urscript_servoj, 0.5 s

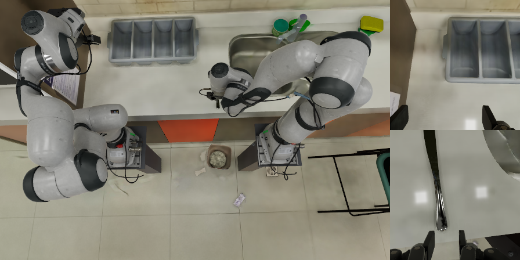R joints 50 -6 11 -161 -9 151 72, 188 -119 88, 6 -11 -99, -7 -99 10, 33. L joints 9 -63 3 -164 -3 127 11, 343 477 381, 45 0 -89, 2 -100 1, 89. Camera -291 13 1241, 26 1 -96, -2 -100 -1
servoj([0.8655, -0.1030, 0.1889, -2.8146, -0.1656, 2.6415, 1.2536]) # right
rq_move(159) # right
servoj([0.1591, -1.1076, 0.0537, -2.8561, -0.0495, 2.2098, 0.1833]) # left
rq_move(0) # left

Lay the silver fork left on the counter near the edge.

servoj([0.7641, -0.2723, 0.1075, -2.8669, -0.1252, 2.5388, 1.2485]) # right
rq_move(161) # right
